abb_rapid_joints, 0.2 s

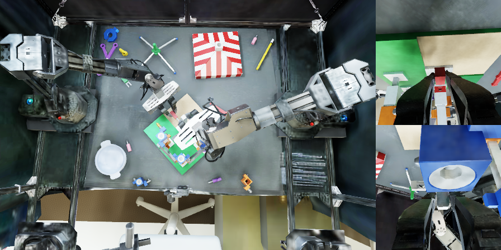R joints 21 11 -5 151 -74 76, -69 -5 224, 36 34 -87, -68 73 0, 16. L joints 12 13 28 -39 39 -93, -12 49 57, -36 -33 -87, 68 -73 0, 13. Camera -218 -22 935, 18 1 -98, 3 -100 0
T_ROB_R: MoveAbsJ [21.0,10.6,-4.6,150.8,-73.7,75.7], vmax, fine, tool0;
T_ROB_R: g_MoveTo 15.9;
T_ROB_L: MoveAbsJ [11.9,13.0,27.8,-39.5,38.9,-93.5], vmax, fine, tool0;
T_ROB_L: g_MoveTo 13.4;

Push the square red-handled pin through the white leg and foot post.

T_ROB_R: MoveAbsJ [21.0,10.9,-4.6,150.9,-73.6,75.8], vmax, fine, tool0;
T_ROB_R: g_MoveTo 0.0;
T_ROB_L: g_MoveTo 0.0;
